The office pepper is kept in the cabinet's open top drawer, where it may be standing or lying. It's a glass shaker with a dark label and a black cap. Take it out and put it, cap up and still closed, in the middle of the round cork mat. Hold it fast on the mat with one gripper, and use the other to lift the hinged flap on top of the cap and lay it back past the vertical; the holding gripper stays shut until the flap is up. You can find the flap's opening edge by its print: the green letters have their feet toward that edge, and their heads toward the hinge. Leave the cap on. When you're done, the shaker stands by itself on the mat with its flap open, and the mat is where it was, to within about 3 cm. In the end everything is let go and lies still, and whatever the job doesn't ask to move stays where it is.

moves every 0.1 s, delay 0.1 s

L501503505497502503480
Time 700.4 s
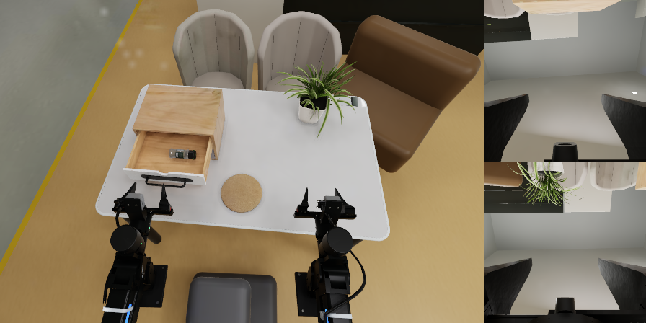C559 R558687335504505600400500504084 L427683338505499600400495505084

L502507510494504507480
L504509517491509512488
L506508522490512516500
L508505527490514520500
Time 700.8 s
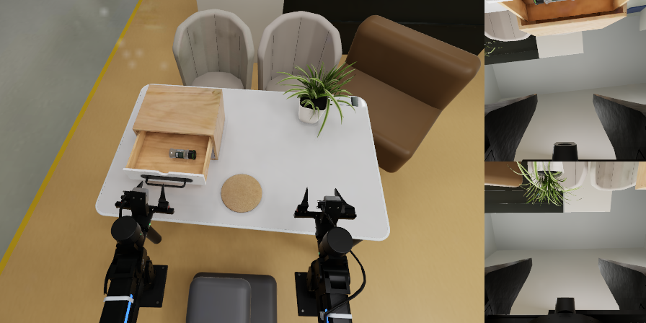C559 R558687335504505600400500504084 L427691342510514598402487512065

L509503530490516522500
L508506532488516523500
L507509532487516523500
L506513532486516523500
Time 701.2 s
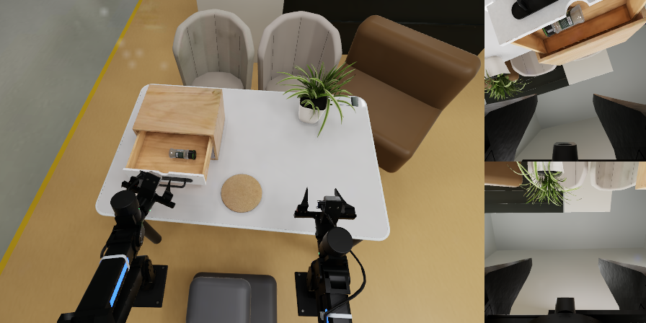C559 R558687335504505600400500504084 L430697352522537591412467534064

L506516532484516523500
L507517531483516523500
L505518531483515524500
L504519530483514524500
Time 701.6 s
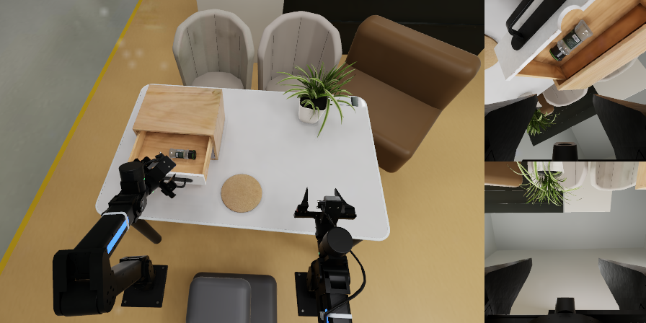C559 R558687335504505600400500504084 L432704364524561575433454559064

L503520530483514523500
L503520529482514523500
L503521529482515523500
L503521528481515523500
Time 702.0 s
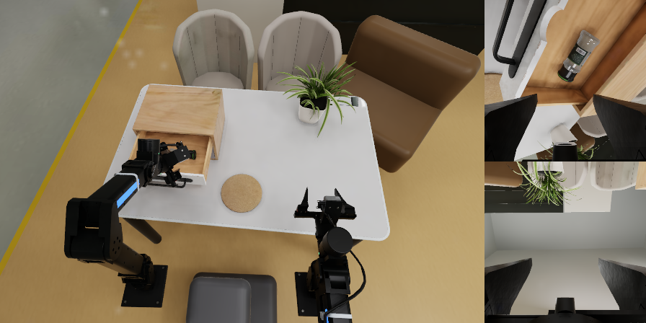C559 R558687335504505600400500504084 L435712375516581556461453579064

L503521528481514522500
L502521527481514522500
L502521526481514522500
L501519522482513520500
